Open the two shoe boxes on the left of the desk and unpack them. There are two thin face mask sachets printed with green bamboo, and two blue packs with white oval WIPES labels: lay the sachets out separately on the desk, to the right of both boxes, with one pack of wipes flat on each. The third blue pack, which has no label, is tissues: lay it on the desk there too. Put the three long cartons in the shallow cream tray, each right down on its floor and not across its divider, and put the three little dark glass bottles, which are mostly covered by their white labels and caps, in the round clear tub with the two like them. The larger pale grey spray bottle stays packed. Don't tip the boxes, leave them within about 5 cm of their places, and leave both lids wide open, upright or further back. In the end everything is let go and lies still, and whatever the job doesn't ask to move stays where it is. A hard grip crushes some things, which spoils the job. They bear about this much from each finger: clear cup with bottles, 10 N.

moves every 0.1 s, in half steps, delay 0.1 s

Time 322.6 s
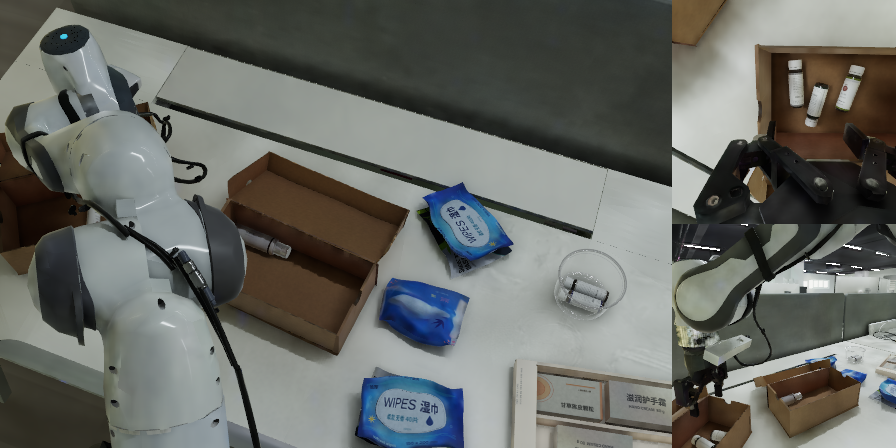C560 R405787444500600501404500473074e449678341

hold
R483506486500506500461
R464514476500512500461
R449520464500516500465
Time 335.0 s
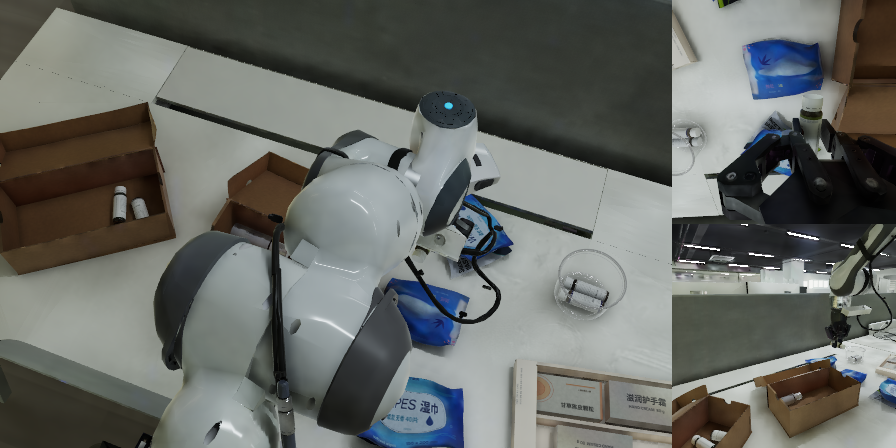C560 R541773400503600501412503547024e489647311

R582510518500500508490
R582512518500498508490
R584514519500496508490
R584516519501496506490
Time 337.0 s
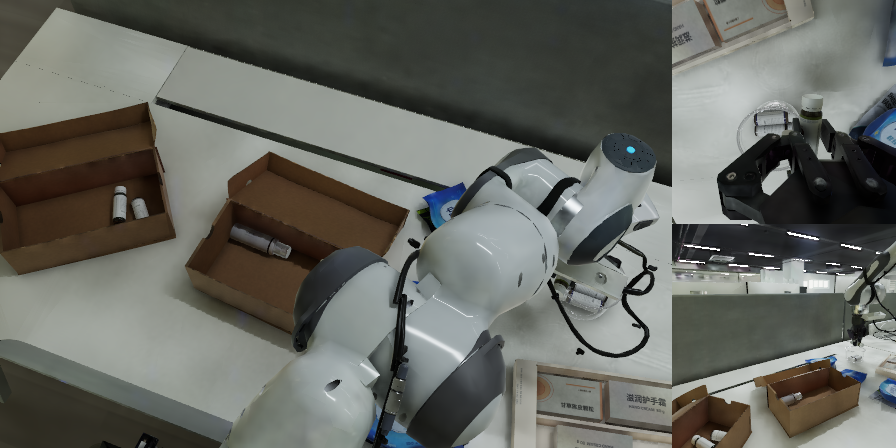C560 R598785390502600499414503550024e515672316

R562524524505492505490
R541518528503492505490
R532516530503492505490
R528512529503492505490
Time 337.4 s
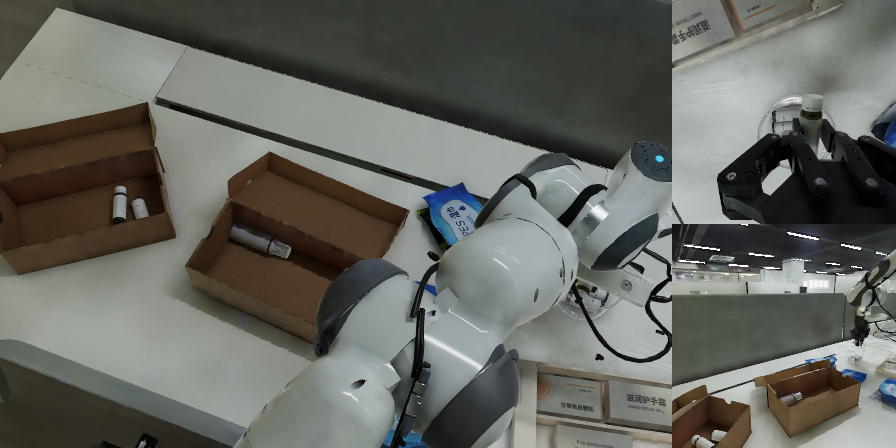C560 R605787389502600499414502550024e519678317

R527512527505492505490
R528512523505492505490
R526512522505492505490
R524512522503492505490
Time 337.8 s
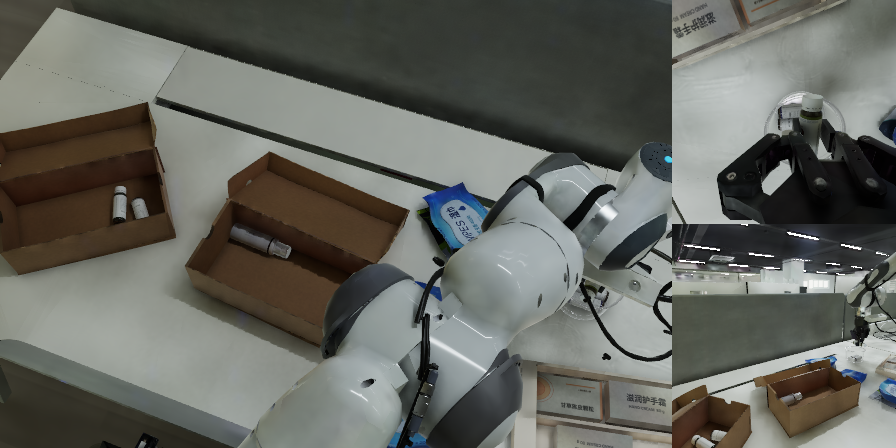C560 R609788389502600499414502550024e521682317

R523512524503492505490
R517510524503492505490
R513508525503492505490
R507508524505492505490
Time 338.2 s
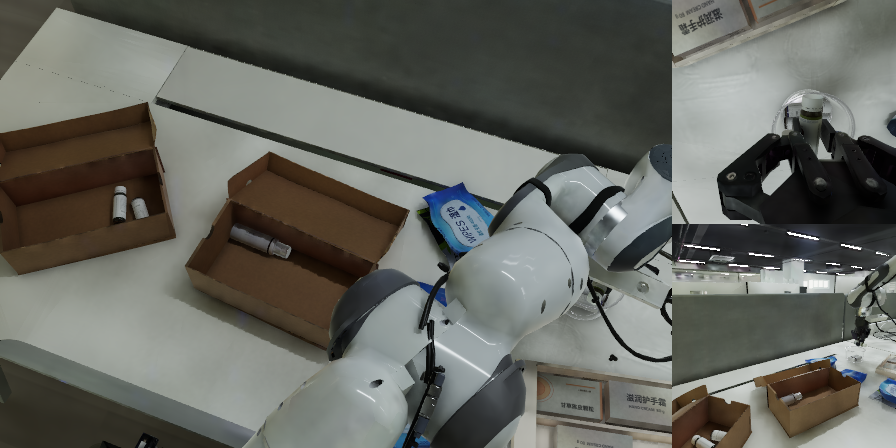C560 R611789389502600499414502550024e522684317

R505506524505492505490
R501506523505492505490
R501506523503492505490
R505502524504494501490
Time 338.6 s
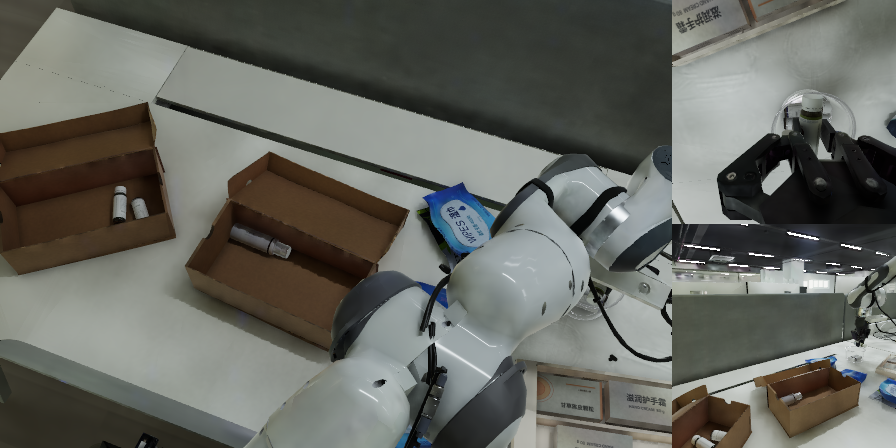C560 R610790389499600499413500549024e523687317

R513492523504496499490
R514482520503496497490
R513478515
R506482510
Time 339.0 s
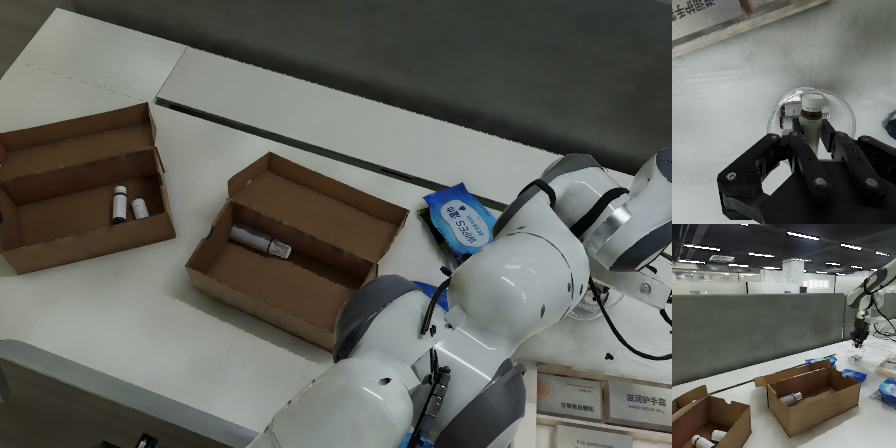C560 R612791391499600501412499547024e523689318

R501492504
R500500498
R499504496
R499502494
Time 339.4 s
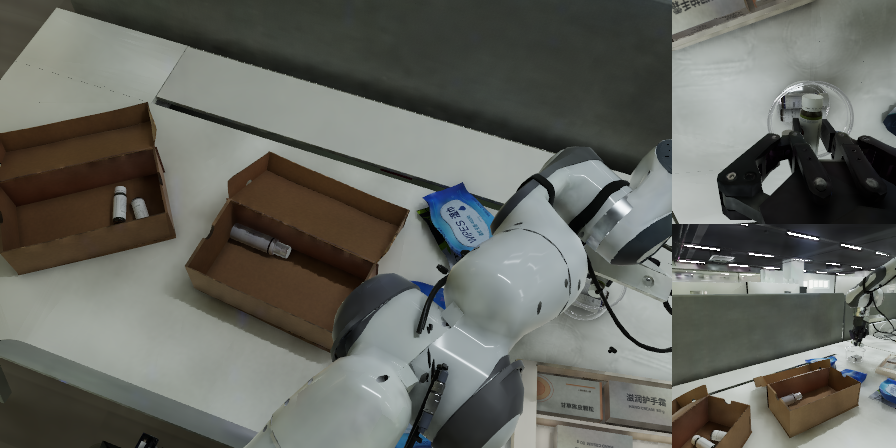C560 R612789392500600501412500547024e523690319

R499502496
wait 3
R500504500
R503510503
R507514506
R510516508
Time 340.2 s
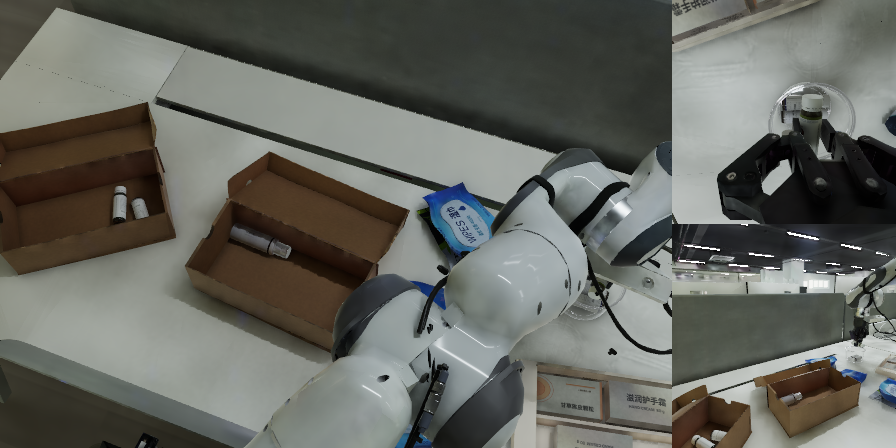C560 R612790392500600500412500547024e523691319

R514516511
R518516512
R518514512
R516516510
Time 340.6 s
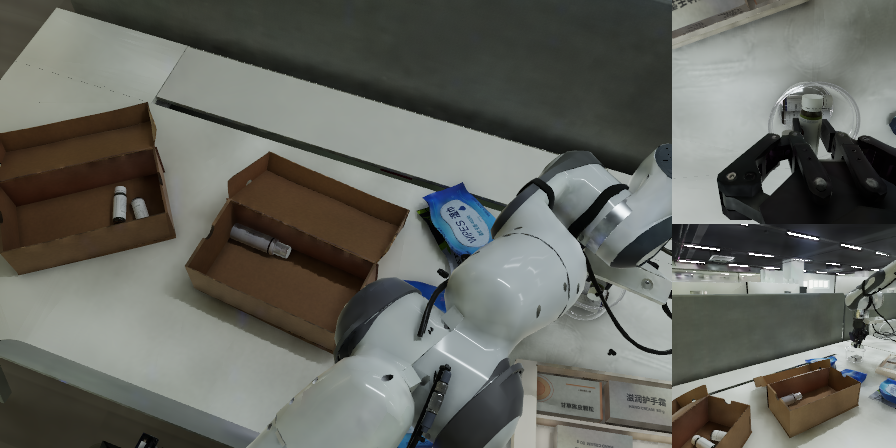C560 R613793393499600500412499547024e524694319

R515518507
R511518505
R511518505
R509518504
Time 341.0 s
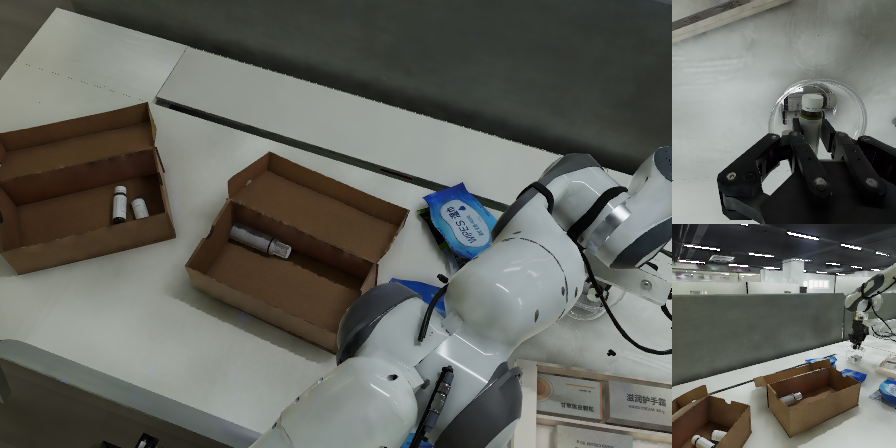C560 R613796393499600500411500547024e524698320

R509518504
R509518504
R509512504
R511514505
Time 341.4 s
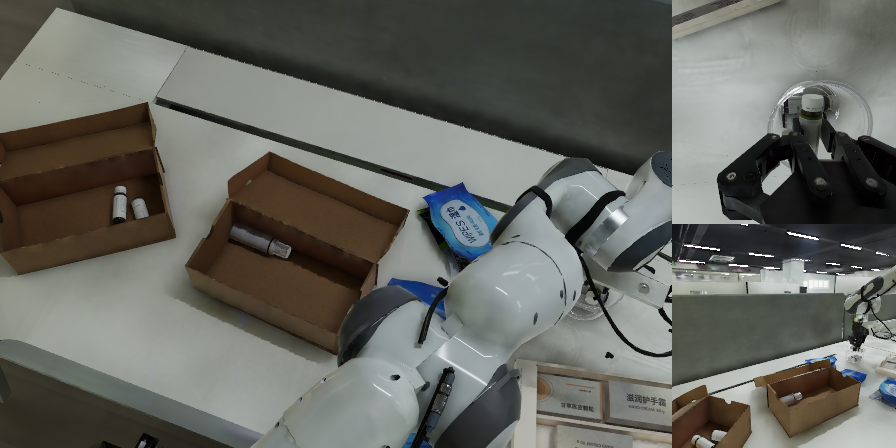C560 R613799393499600500411499546024e524700320

R511514505
R511516505
R509518504
R509520504
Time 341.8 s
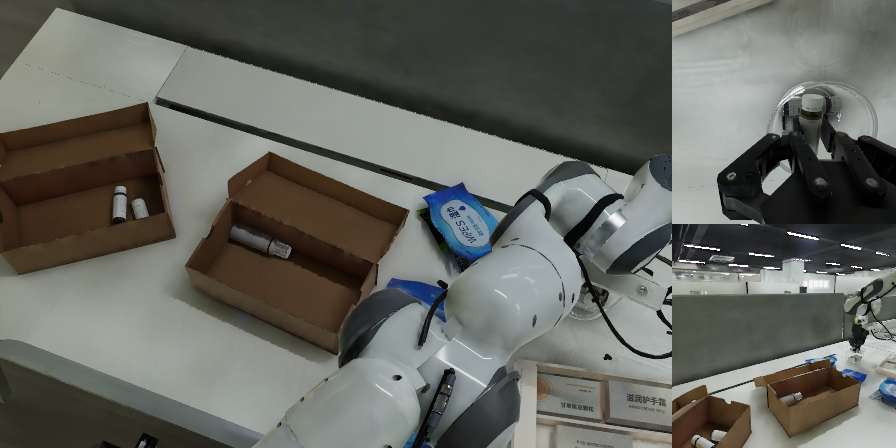C560 R613800393499600500411499546024e525702320

R511520505
R513520505
R513514505
R513508505
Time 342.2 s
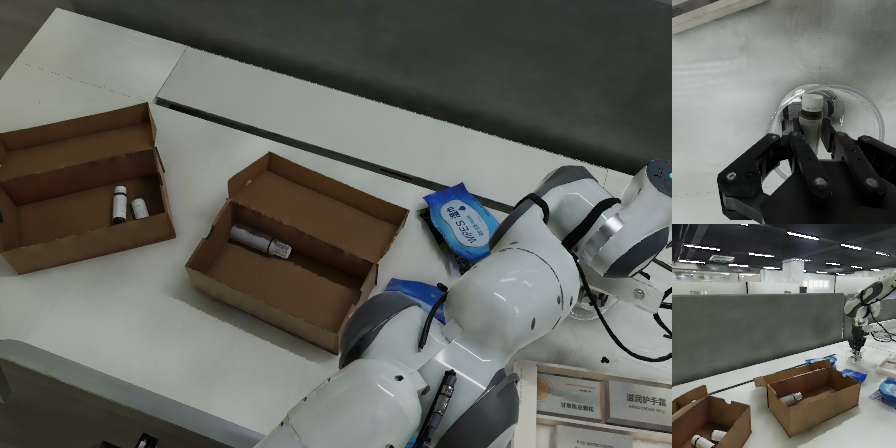C560 R613804393498600499411499546024e525704320

R513502505
R513500507505502497490
R513500505505502497490
R513500505
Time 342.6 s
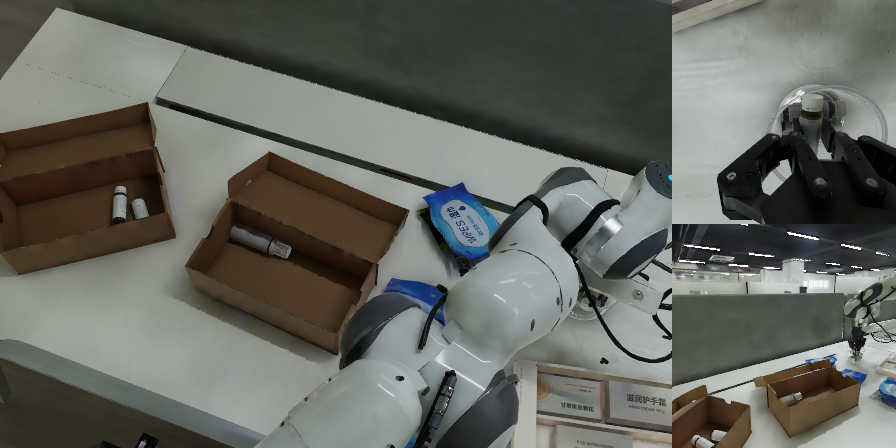C560 R613804393499600499411499546024e525705320

R511500505
R507502506
R503502505
R501502506
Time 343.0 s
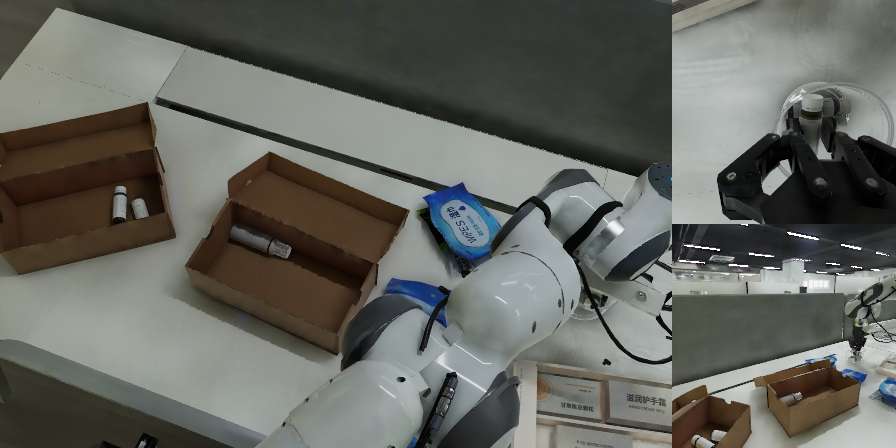C560 R615804393500600501412500547024e525705320

R499500504
R499500504
hold
hold
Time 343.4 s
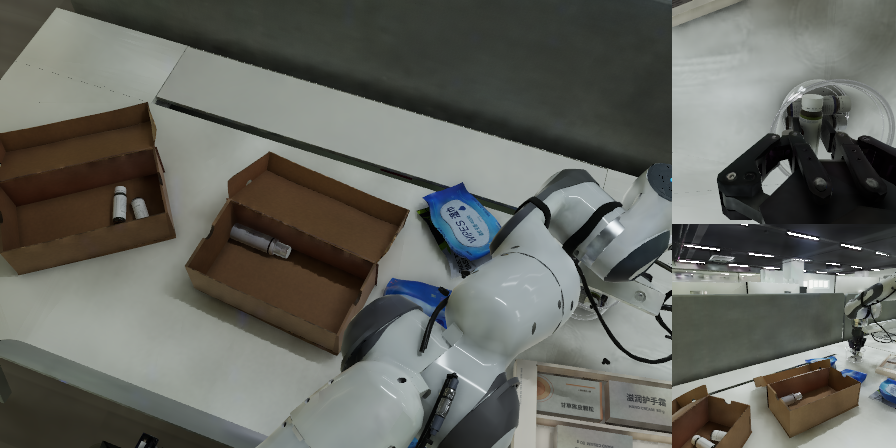C560 R615804394500600501412499547024e525706320

hold
hold
R498500498498502500514
R498500498498502500509
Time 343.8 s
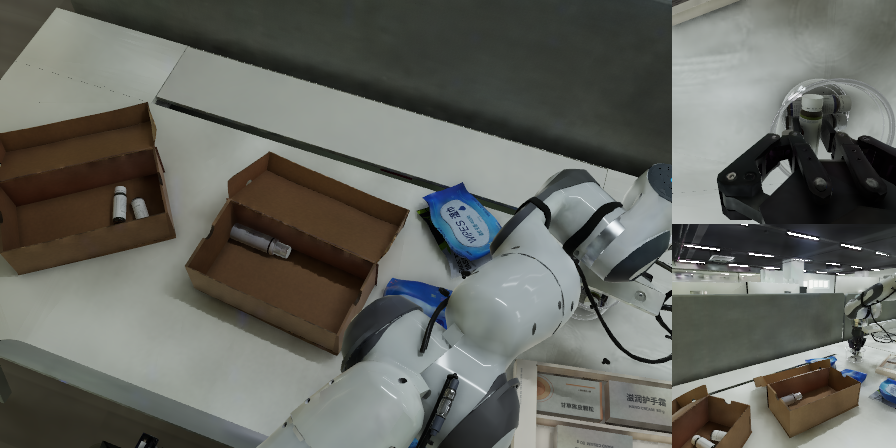C560 R615804394500600501412499547024e525706320

R498500498498502500509
hold
hold
hold
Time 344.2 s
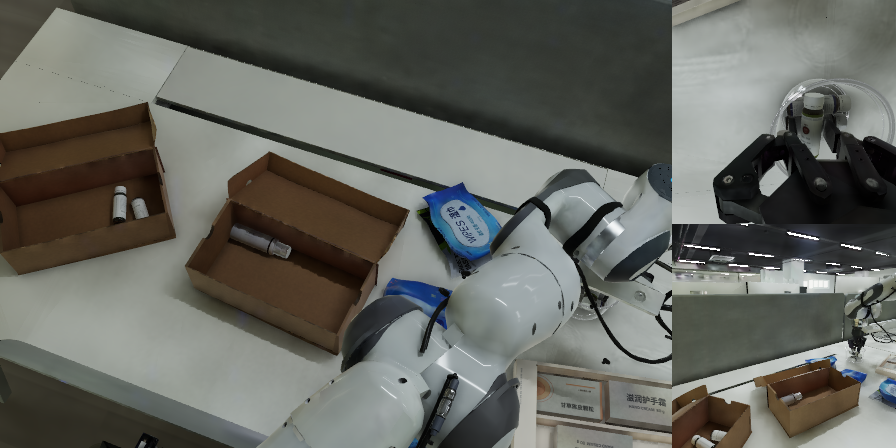C560 R615804394500600501412499548033e525706320

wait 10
R501500496
R501500496
hold
hold
hold
hold
hold
R500474500
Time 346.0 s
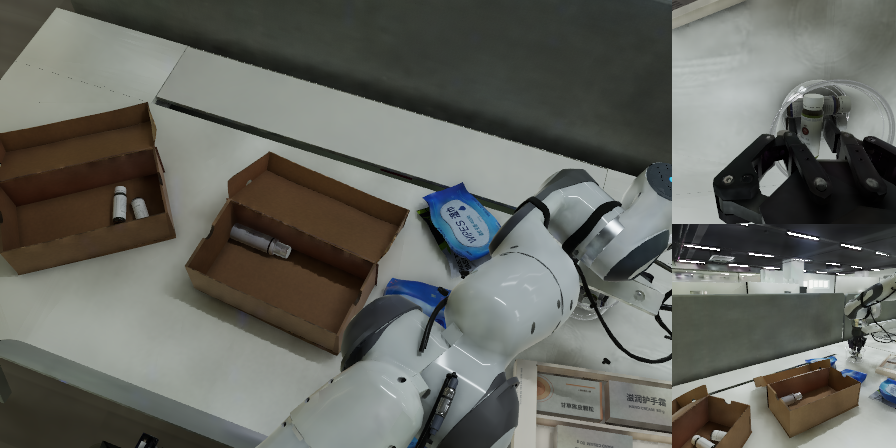C560 R615804394500600501412500548033e525705320

R500450500
R498426500
R496410499
R484408496
R473412494
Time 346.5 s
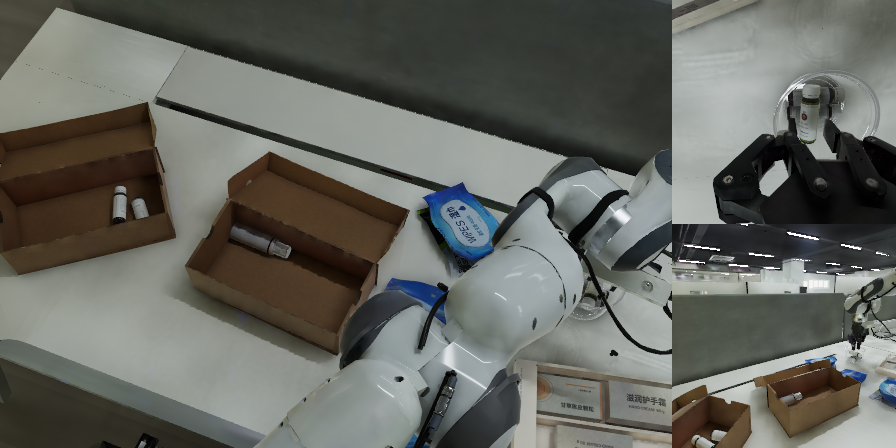C560 R616794395501600501412500548033e524700320

R450428495
R431442495
R417462496
R410474498
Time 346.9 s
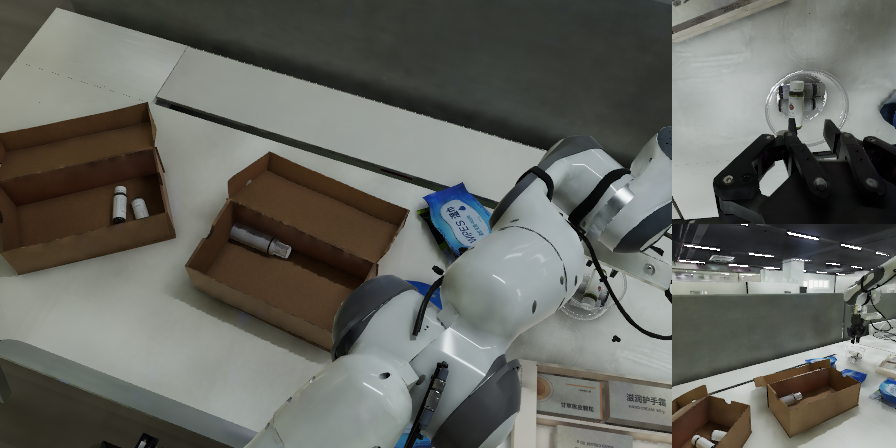C560 R610785396500600501412500548033e521690320

R406484497
R405488495
R405488495
R405488495
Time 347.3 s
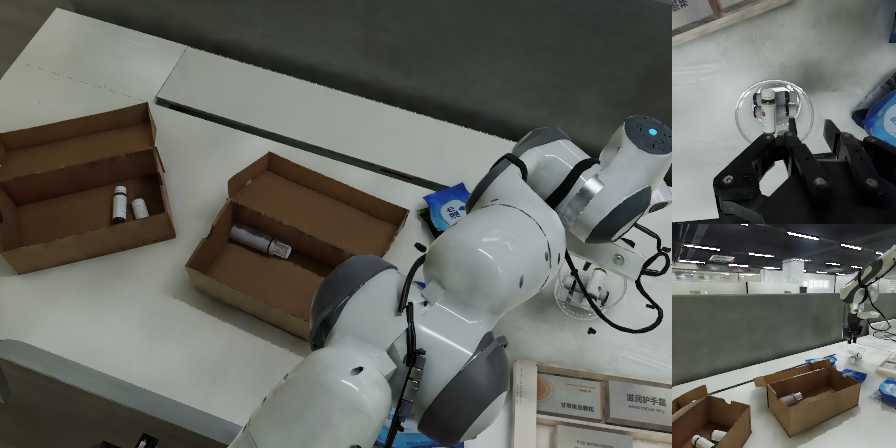C560 R599784398499600500412500548033e517680320

R407486495
R407486495
R408484498
R408484498
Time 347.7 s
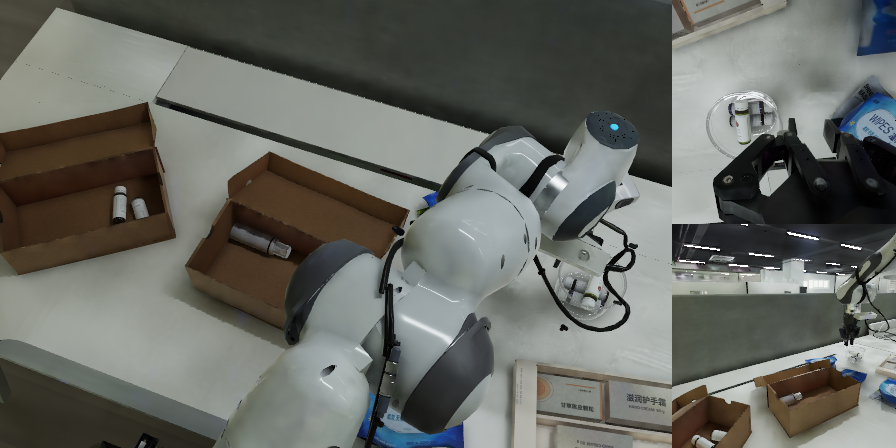C560 R586784400499600499412500548033e510671320

R408484500
R408486500
R408486500
R407486502
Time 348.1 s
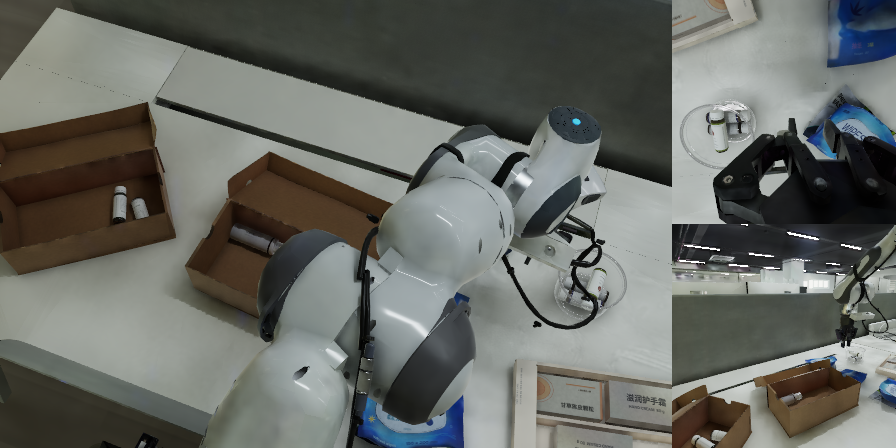C560 R574783401499600499412500548033e505665320

R409486502
R409484504
R411484505
R411484505
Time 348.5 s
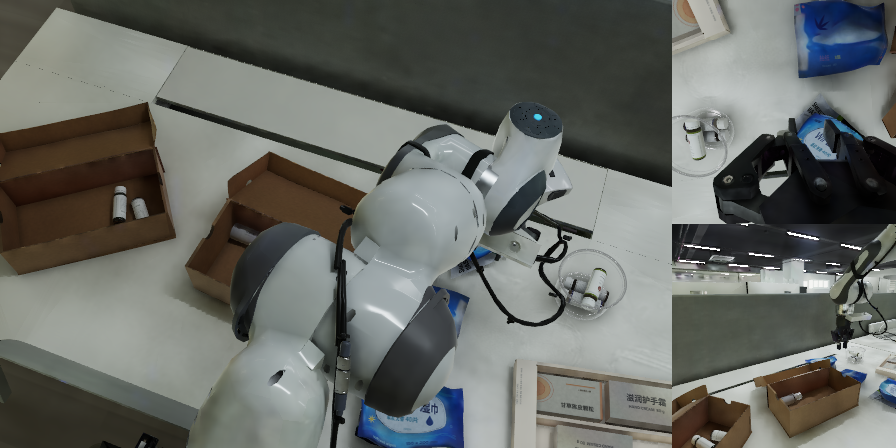C560 R561783403499600499412500548033e500660320

R411484505
R412486507
R412486507
R414486507
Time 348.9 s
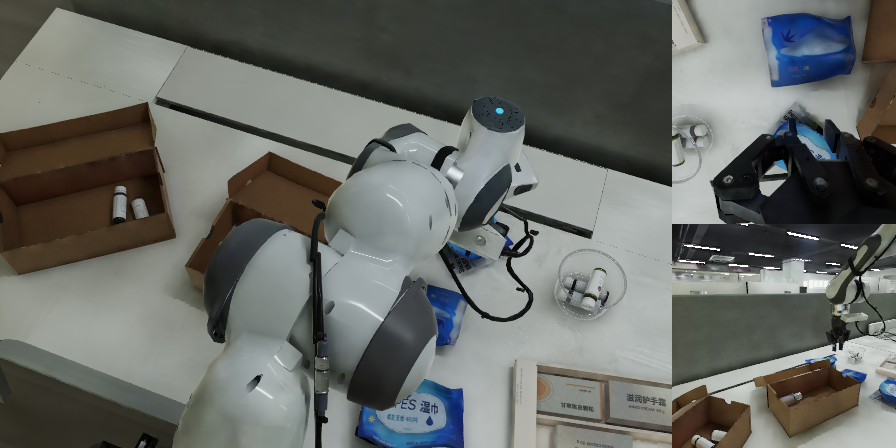C560 R549782405499600498412500548033e494656319

R414486507
R414486509
R414486509505496497500
R415484512505492497500
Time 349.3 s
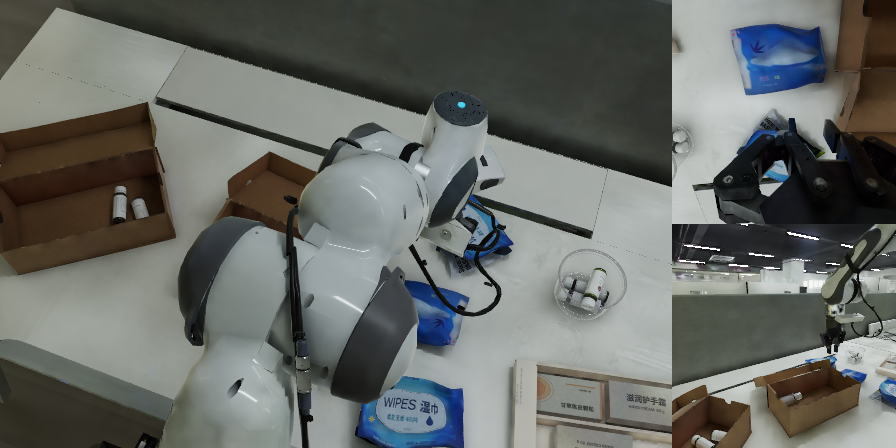C560 R537782407499600498412500548033e490654319

R415484512503484495500
R417486512502478492500
R417486512502474490500
R417486514502472490500
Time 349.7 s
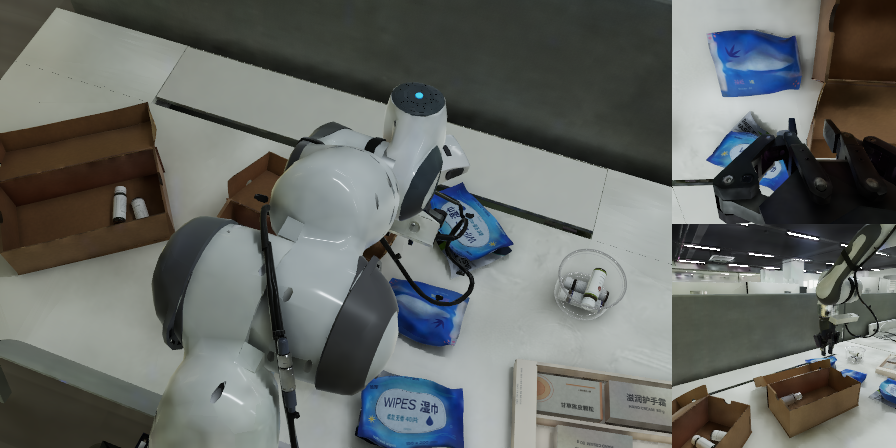C560 R525781409502600497408503539033e485652319

R417486514502472490500
R419486515500472490500
R418486517500470490500
R418488517500470490500
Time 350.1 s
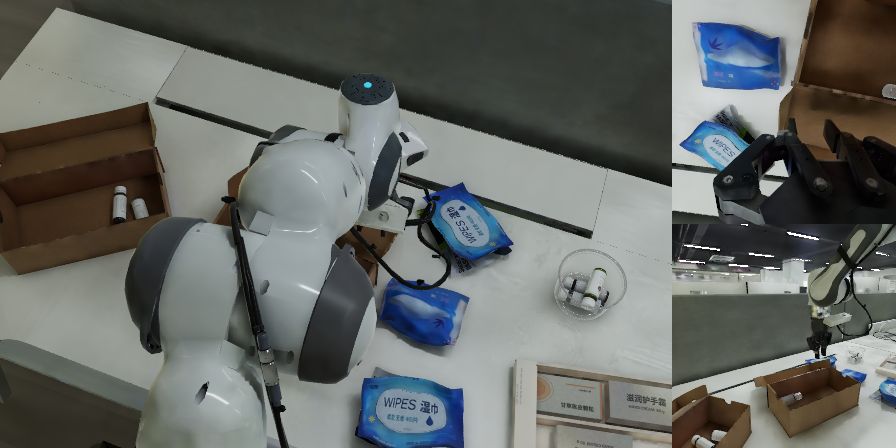C560 R515781412507600496404508527033e481651320

R418488517500470492500
R418488517500470492500
R420486517500470492500
R421486515498470491500
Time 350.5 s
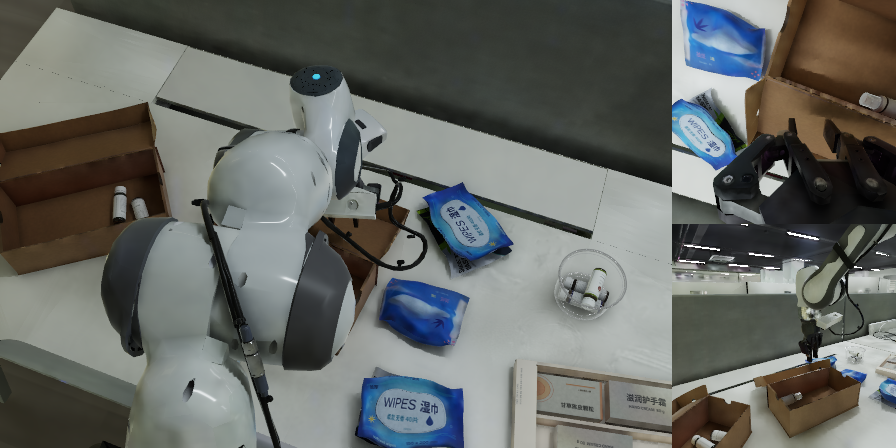C560 R502781416514599496401514510033e475651321

R421486515498470491500
R420484517495470493500
R420484519495470493500
R421484521496470491500
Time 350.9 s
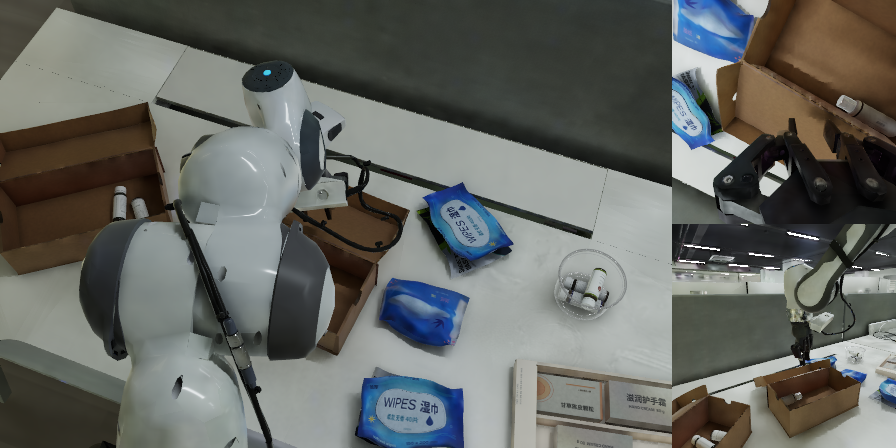C560 R490780419519598496402518495033e471651322

R422484526496470491500
R422486526496470491500
R422490528495470493500
R422494530495468493500
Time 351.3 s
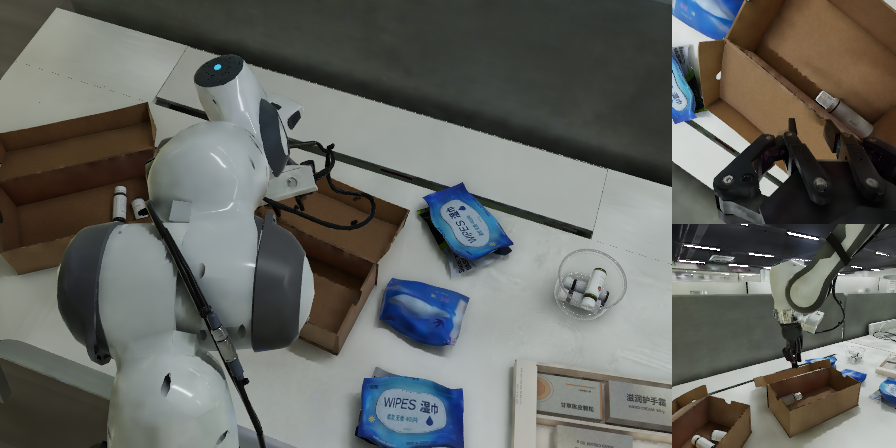C560 R479778421524597498405523480033e466651323

R421500531494468492500
R423504534494466492500
R421506533495472495500
R421508533497478497500
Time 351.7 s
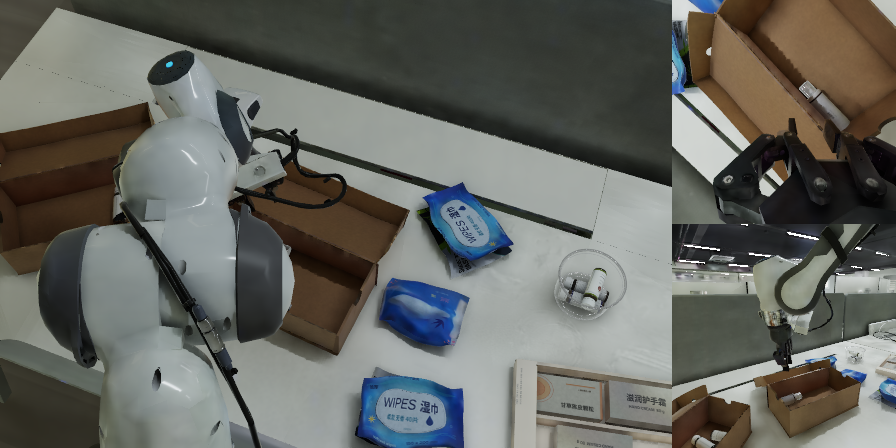C560 R467778424529596499409527468033e462652324

R421510533496486499500
R421510533498490502500
R419512533498494502500
R417514533
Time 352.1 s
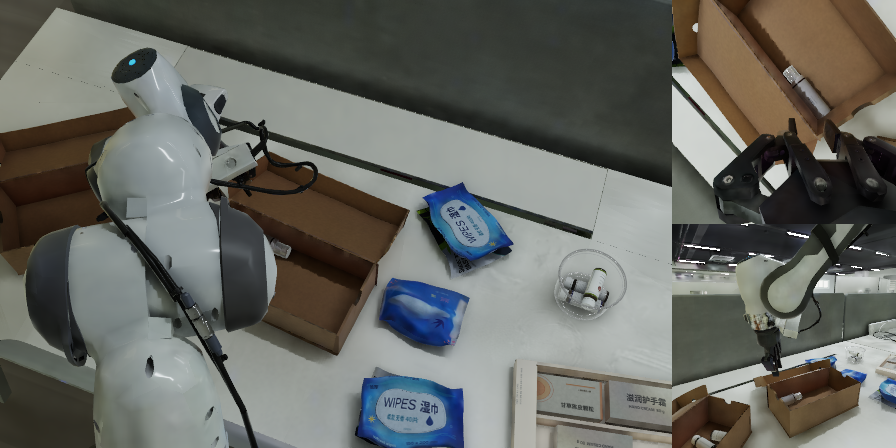C560 R456779427530595500412528462033e458655327

R415514530
R413516530
R413516530
R413516530
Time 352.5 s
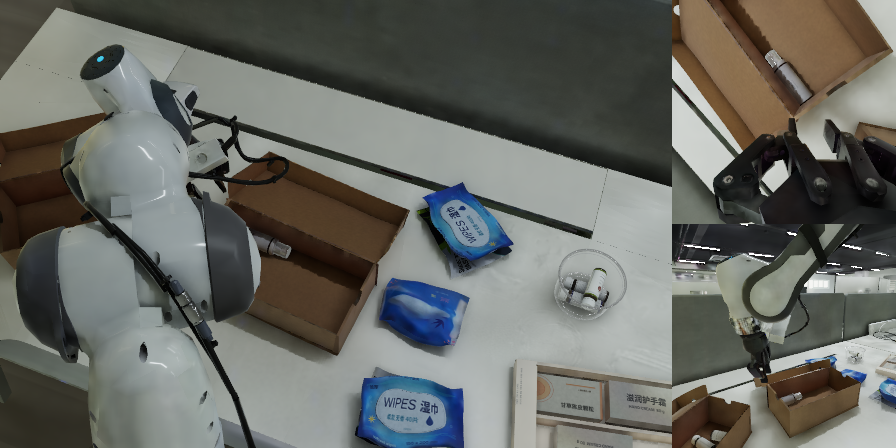C560 R446780430530595500412528462033e454658329

R411518529
R411518529
R411518529
R411518529
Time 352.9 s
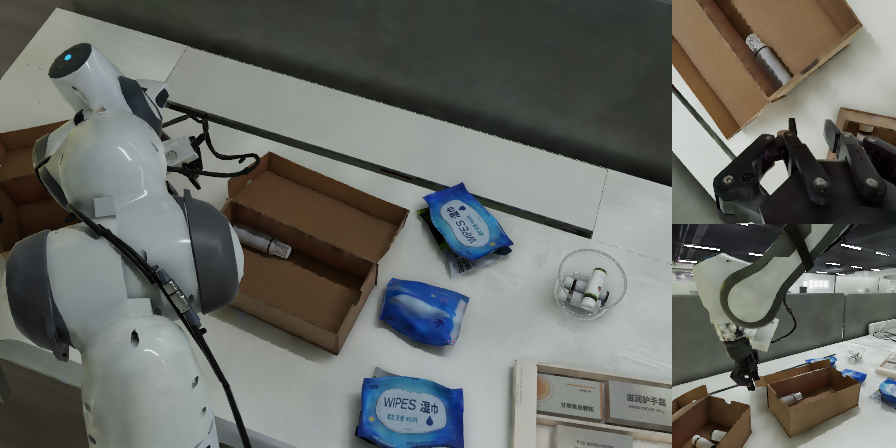C560 R433782433531595500412529461033e449664333

R411518529
R409518529
R409518529
R408518528
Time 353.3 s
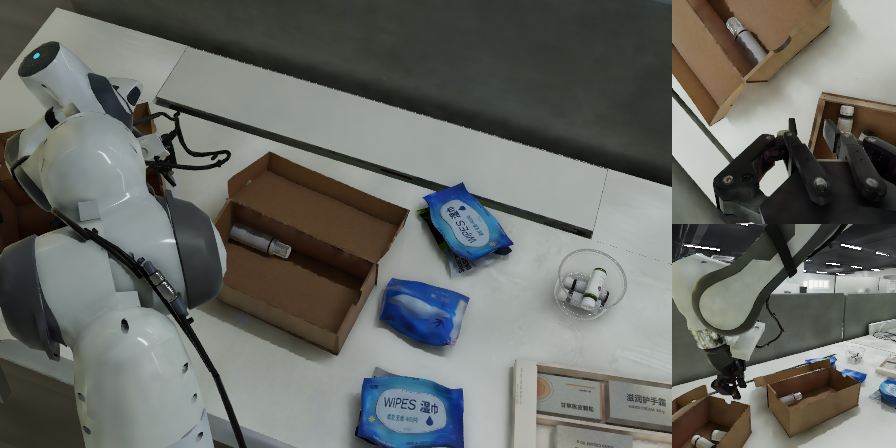C560 R423783435531595501412529461033e445669335

R412518527
R421518525
R429516523499502506500
R449514517497502505500
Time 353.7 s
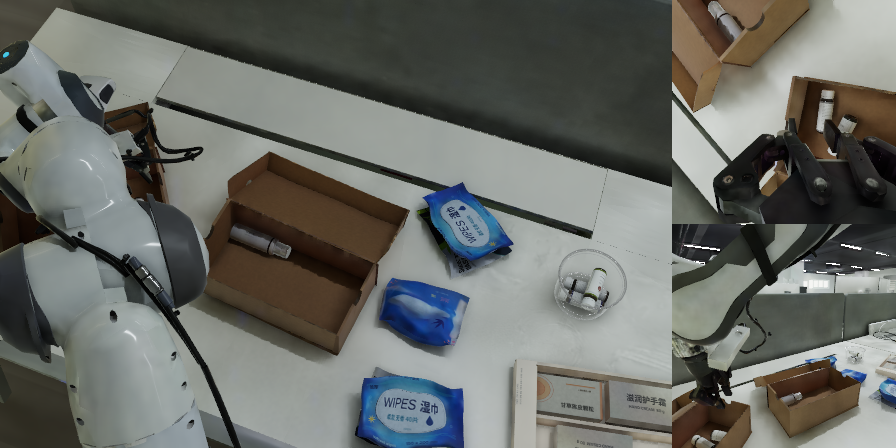C560 R412785438532595501413530461033e440676337

R456512515497502505500
R460510514496502507500
R459508511498500508500
R459508509496500507500
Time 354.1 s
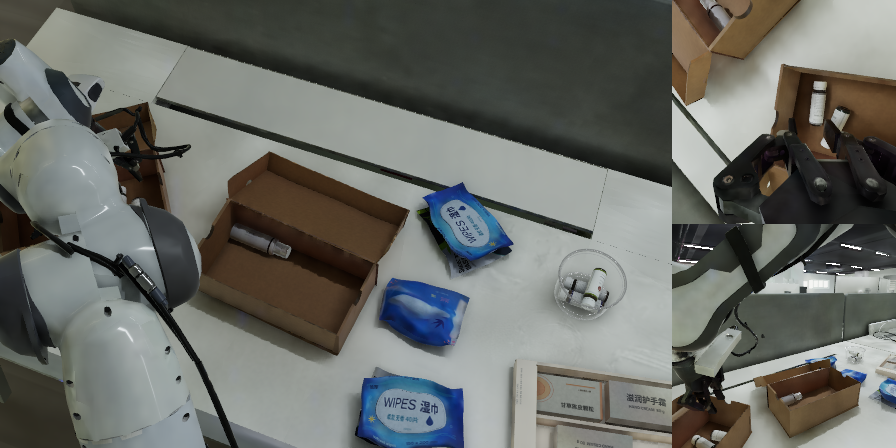C560 R409786439532595501413530462033e437680338

R460508505496500507500
R460508505496502507500
R460510505496502507500
R464510504496502507500
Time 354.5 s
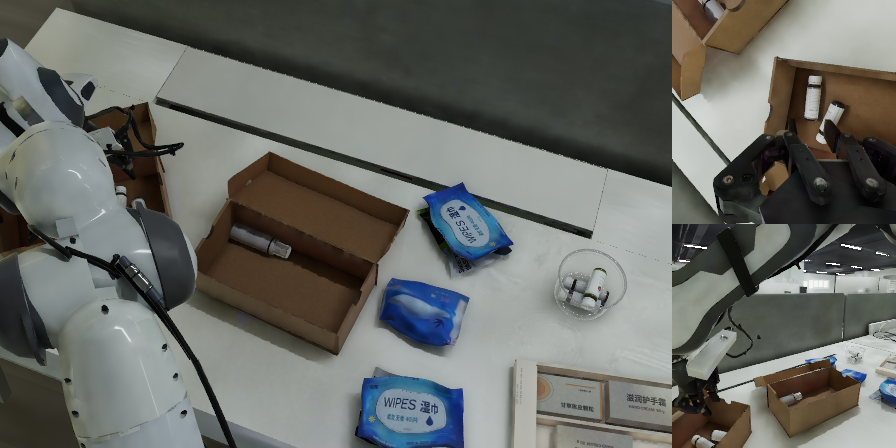C560 R405786440533595501413531462033e436682339

R470508504496502507500
R475508501496500507500
R480506500496500507500
R480506500496500507500
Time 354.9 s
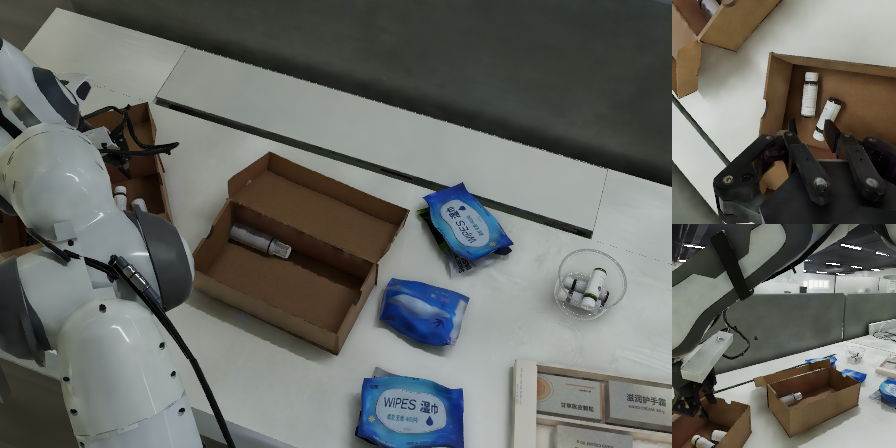C560 R404787441533594501413531462033e435684339

R480504500496500507500
R482504498496500507500
R488504499497500505500
R494502499
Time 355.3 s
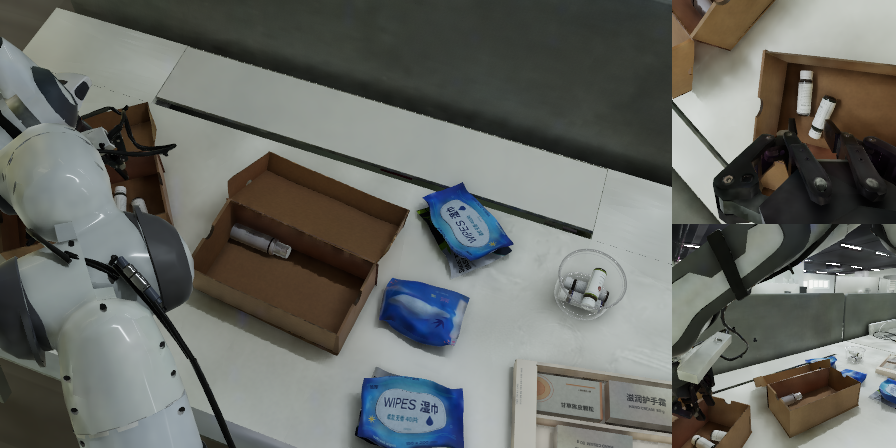C560 R402787441530595500412528463033e435685340

hold
hold
hold
hold
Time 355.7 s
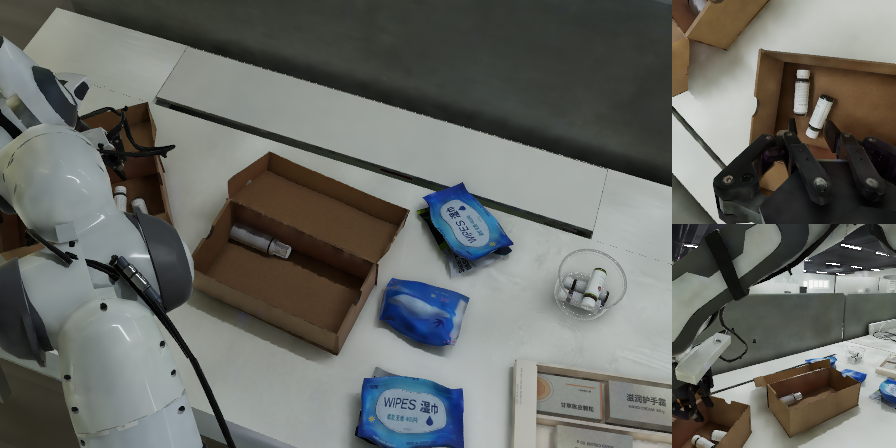C560 R401787441530595500412527462033e435686340

hold
R513514487505500507500
R523528472510500512500
R531544462514500518500
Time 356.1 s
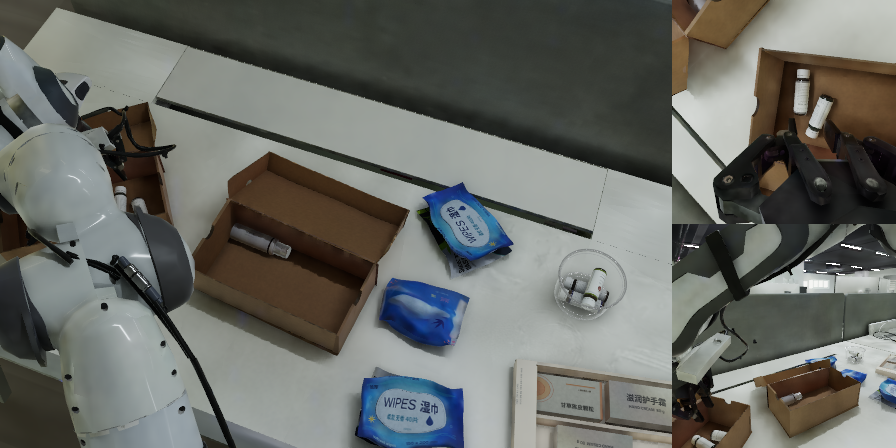C560 R402789441528596501411526462033e436684340

R540548450516502520500
R540548448513504515500
R537548447508504508500
R529546455505504503500
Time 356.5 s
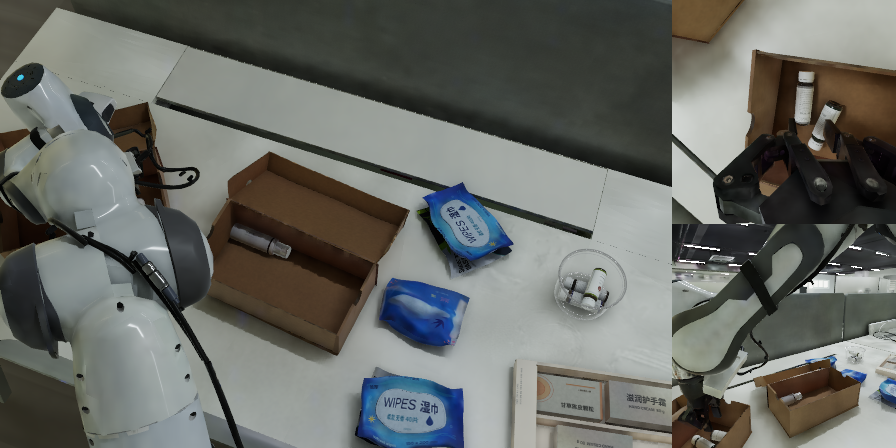C560 R407799439519598506410520462033e441680340

R520542468506502501500
R515530479506502499500
R515526489507504497500
R513526495509504498500
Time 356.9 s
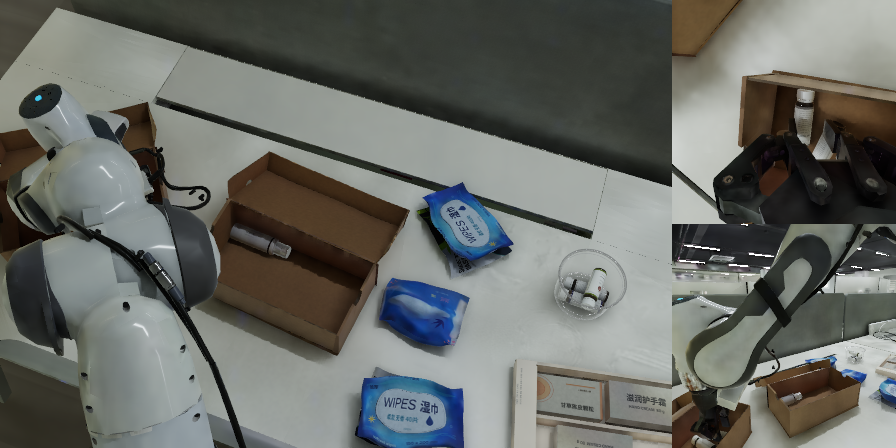C560 R408805435518598505409518462033e442680340

R513526499509504498500
R513522499509502498500
R513520499507502497500
R512518501507502495500
